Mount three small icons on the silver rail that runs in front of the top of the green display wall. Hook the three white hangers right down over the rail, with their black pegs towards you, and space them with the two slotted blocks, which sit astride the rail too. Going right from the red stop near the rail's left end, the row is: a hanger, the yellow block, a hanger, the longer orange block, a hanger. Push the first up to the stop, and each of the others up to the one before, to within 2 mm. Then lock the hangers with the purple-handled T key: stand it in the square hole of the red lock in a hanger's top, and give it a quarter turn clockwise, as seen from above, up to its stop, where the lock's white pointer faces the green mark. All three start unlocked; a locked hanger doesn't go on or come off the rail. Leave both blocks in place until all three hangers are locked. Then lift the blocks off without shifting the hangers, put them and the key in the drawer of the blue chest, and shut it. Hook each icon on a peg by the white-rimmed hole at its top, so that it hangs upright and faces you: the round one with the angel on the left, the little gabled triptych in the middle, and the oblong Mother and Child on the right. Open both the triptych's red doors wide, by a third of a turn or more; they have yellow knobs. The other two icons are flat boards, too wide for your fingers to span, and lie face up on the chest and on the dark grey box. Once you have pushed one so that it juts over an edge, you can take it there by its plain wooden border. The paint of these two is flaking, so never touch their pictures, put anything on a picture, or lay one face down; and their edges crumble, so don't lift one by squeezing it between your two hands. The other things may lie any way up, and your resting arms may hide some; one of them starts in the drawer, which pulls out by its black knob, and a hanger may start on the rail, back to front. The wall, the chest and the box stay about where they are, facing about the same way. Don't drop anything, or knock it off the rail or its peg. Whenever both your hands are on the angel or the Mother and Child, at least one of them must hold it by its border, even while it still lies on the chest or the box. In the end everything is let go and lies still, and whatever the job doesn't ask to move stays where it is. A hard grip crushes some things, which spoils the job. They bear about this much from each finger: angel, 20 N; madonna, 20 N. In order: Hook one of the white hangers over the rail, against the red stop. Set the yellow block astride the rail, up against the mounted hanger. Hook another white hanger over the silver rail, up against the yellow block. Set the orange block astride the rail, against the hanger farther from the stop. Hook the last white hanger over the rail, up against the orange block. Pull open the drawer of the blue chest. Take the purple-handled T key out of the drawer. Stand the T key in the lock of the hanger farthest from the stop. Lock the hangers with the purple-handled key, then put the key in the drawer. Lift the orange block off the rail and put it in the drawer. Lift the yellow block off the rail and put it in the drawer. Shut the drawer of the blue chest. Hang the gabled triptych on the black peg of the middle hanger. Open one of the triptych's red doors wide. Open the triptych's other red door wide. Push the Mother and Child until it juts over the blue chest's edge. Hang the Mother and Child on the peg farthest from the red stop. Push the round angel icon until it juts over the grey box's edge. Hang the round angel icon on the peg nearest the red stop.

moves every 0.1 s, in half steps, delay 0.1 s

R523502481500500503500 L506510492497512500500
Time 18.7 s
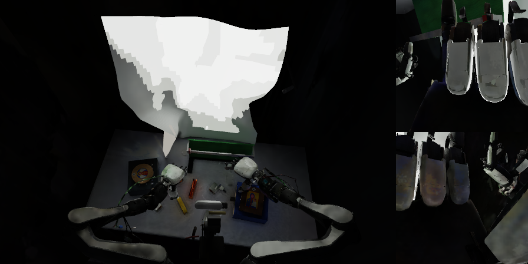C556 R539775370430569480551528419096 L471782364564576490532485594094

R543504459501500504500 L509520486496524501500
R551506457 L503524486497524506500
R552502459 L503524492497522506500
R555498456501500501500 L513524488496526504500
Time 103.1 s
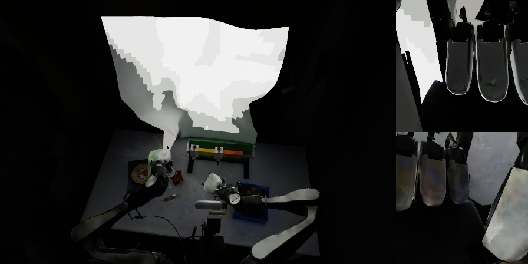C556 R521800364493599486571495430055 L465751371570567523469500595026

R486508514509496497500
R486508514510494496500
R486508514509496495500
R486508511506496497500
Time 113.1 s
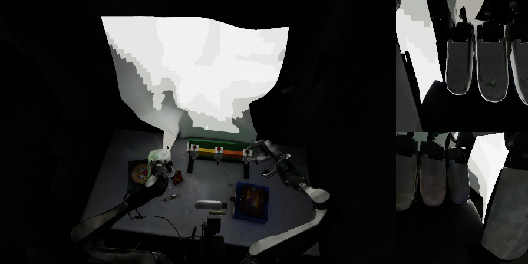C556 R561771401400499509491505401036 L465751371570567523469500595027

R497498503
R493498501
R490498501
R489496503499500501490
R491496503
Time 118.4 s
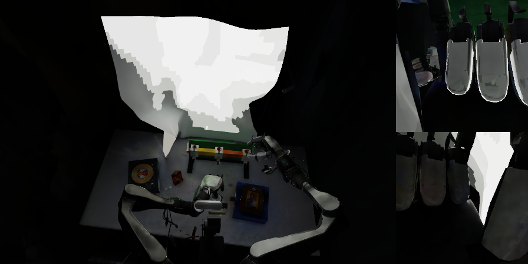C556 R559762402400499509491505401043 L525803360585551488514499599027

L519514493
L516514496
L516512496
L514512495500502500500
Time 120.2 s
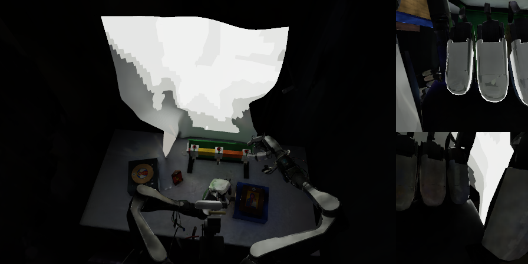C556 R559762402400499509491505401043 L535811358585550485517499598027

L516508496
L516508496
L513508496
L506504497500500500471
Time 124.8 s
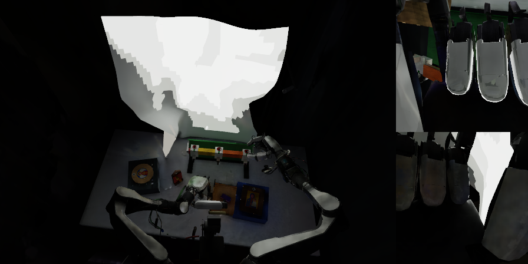C556 R559762402400499509491505401043 L508813363586550485517499598022

L504498499500502497505
L503498500501502499505
L500500500500500500505
hold
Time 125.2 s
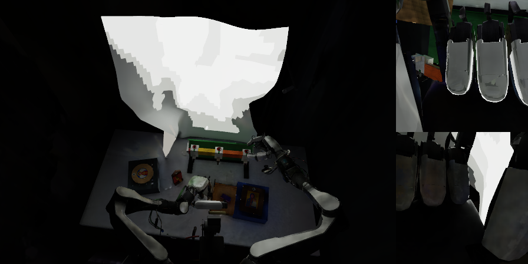C556 R559762402400499509491505401043 L508813363586549485518499598024

hold
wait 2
R506490472 L486492502
R510482444 L473484504
R514478434 L463482508
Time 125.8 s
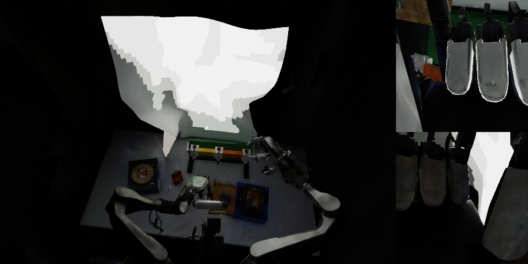C556 R559761399400499509490505401043 L507812363586549485518499598024

R514486428 L469474505501500507500
R513498424 L477466499501500510500
R509506422 L489458497500500508500
R509510422 L511456495501500513512
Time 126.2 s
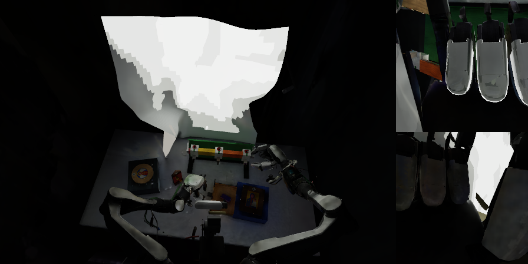C556 R562759386401499510490505401043 L502808363583554485518500598024

R510510421 L533456491502498517512
R510510424 L550454486501498513510
R509510422 L574466482500500511507
R509510422 L587478481500502514505
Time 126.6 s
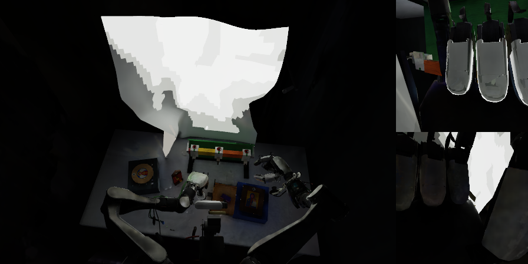C556 R564761372400499509491506401043 L504801362574566488516500599031

R509510422 L595482481501502516505
R504506452 L597494483501502516505
R500504480 L589504487500502514500
R499500496 L578510486500502511500
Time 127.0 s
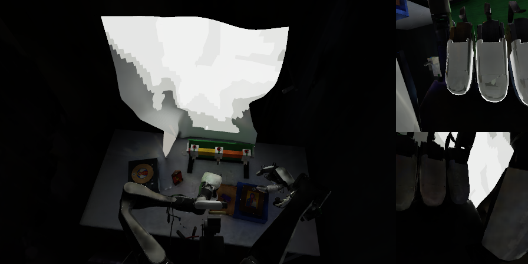C556 R566762361400500508492505400043 L518800360565575488516502599032

L562508490501502510500
L545514493501502510500
L534518495501500510500
L526518498500500508500
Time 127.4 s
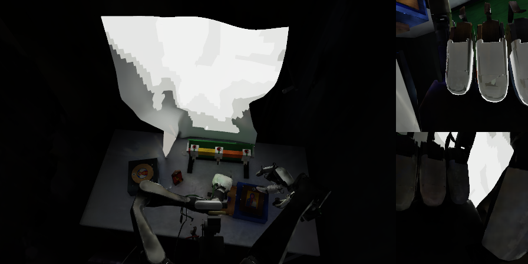C556 R565762360400500508492505400043 L527802359559580488517502599033

L520516498500500508500
L517512498500500506500
L514512498500500506500
L514512498500500506500
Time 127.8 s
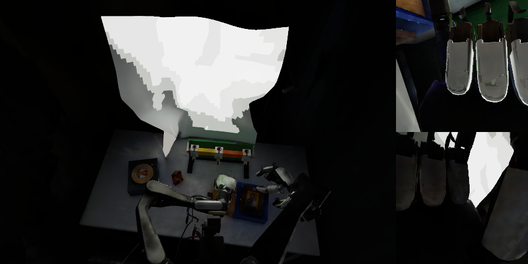C556 R565762360400500508492505400043 L531805359554583489516503599033

L513514499501500507500
L509510497
L506504497
hold
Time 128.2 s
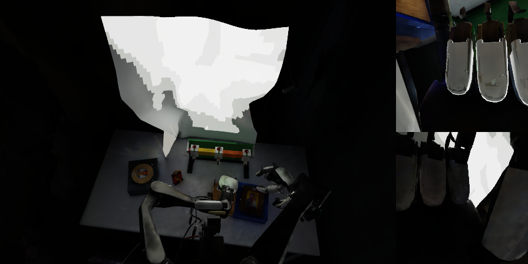C556 R565762360400500508492505400043 L532807359551585489516503599033

hold
hold
L501514499
L501528499
L500534497
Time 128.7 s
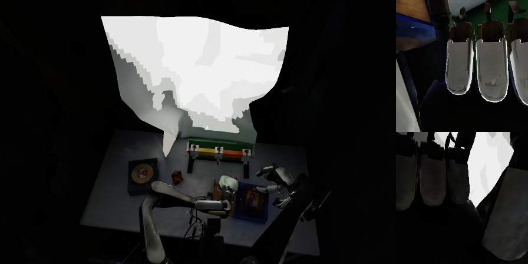C556 R565762360400500508492505400043 L533807359551585490516502599033

L500532497
L500524497
L500514497
L501514499
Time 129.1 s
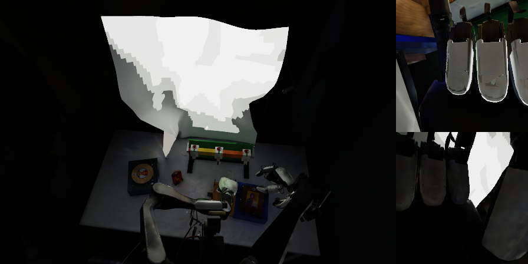C556 R565762360400500508492505400043 L532813359551585490516503599033

L503514500
L501518499
L500518497
L500514497
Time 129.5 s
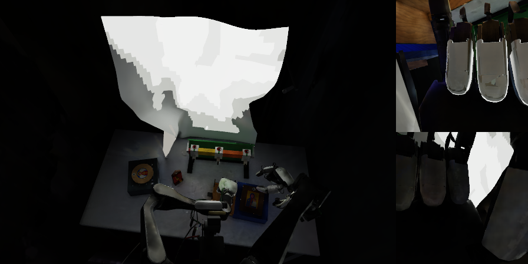C556 R565762360400500508492505400043 L533815359551586490516502599033

L500512497497500500465
L499512499497500500465
L499510499497500500479
L499510499497500500479
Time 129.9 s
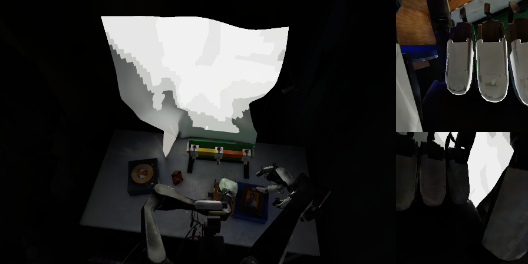C556 R565762360400500508492505400043 L533815359551586490516502599024

L499510499497500500479
L497510500
L497510500
L497510500
L497510497
L497510497
L499510499
L496510498
L497510500
L497486500
L497462497
L501442504500504497490
L505426517506506494490
L503414535513516490490
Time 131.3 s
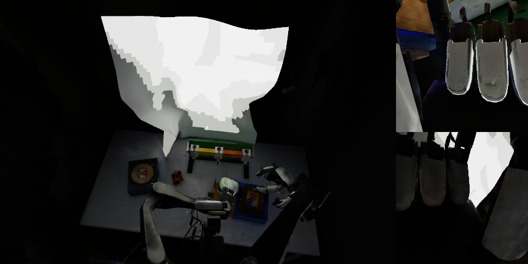C556 R565762360400500508492505400044 L533809358550585487518504598024

L503408547517528489490
L493406551520534489490
L482408548520534489490
L472418535517534492490
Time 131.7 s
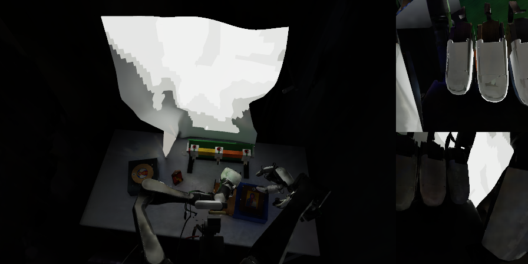C556 R565762360400500508492505400044 L535795364553584486534494594024

L465426525517534495490
L460438513517534498490
L456448503516536499490
L451464492513536502490
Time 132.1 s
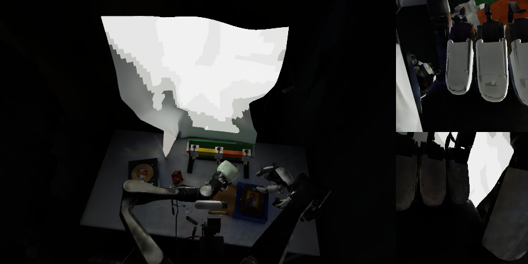C556 R565762360400500508492505400044 L530780368551584482559481579024

L448472486511538503490
L445488477510538504490
L444496473510536507490
L441512467505536511490
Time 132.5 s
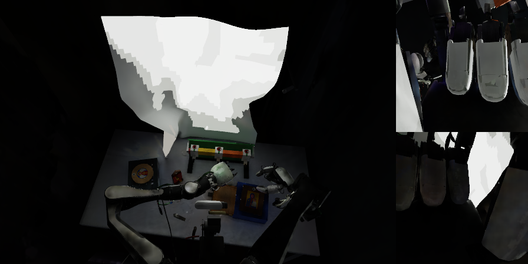C556 R565762360400500508492505400044 L522775365543587476578477558024

L442522462501536513490
L442532462498536513490
L442538462497536514490
L441546465497536517490
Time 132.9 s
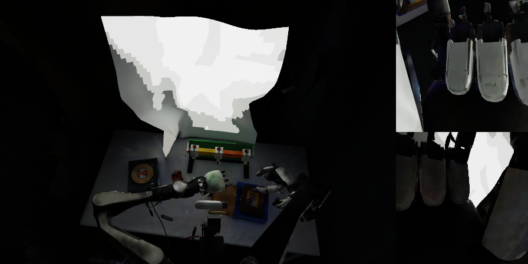C556 R565762360400500508492505400044 L513780356529590468592483534024

L441550470497536517490
L461534482496522510490
L464536482494520508490
L457546478494528511490
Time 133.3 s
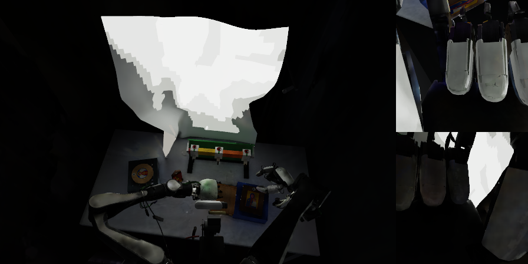C556 R565762360400500508492505400044 L505788351513592462599491513024

L464540479493522510490
L465544484493522510490
L462552481493528510490
L468548481491524508490
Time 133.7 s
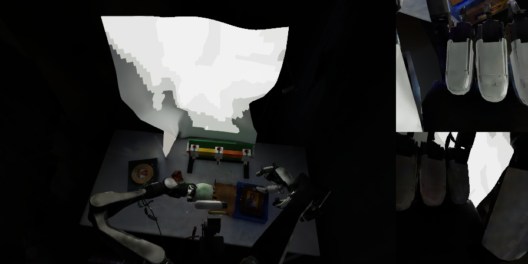C556 R565762360400500508492505400044 L497796347501591458600498497024

L471550481490522507490
L475554482490524507490
L475552482490522507490
L485546487493518504490
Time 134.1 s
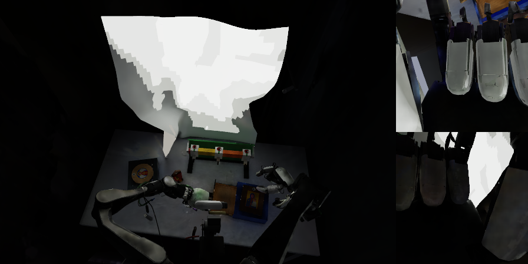C556 R565762360400500508492505400044 L491805344489588454598502481024

L489538488494514503490
L493532490494510503490
L495526491494508503490
L499522496497506500490
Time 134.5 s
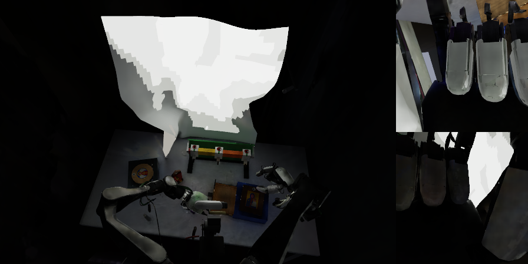C556 R565762360400500508492505400044 L489812343483586452596504472024

L500520497
L500518497
L500516497
L500512497
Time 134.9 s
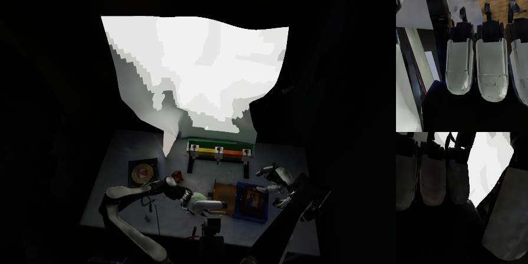C556 R565762360400500508492505400044 L489816343482586452595503470024

L500510497
L500508497
L501504499499500501516
L501502499499500501516
